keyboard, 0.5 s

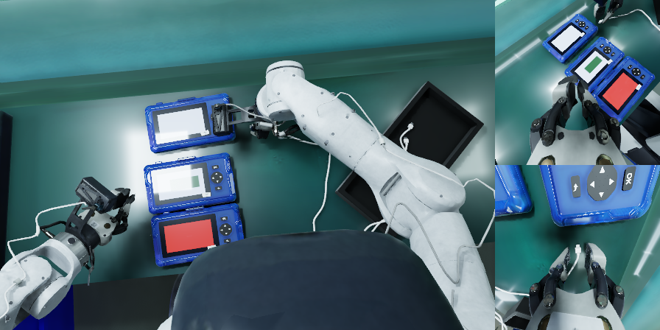R 17 1019 272, -25 97 -2, -7 0 100, 28. L -253 900 82, 48 57 66, 81 1 -59, 0. Camera 1036, 0 99 17, 100 0 0

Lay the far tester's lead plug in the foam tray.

R> f4 w1 q1 x28
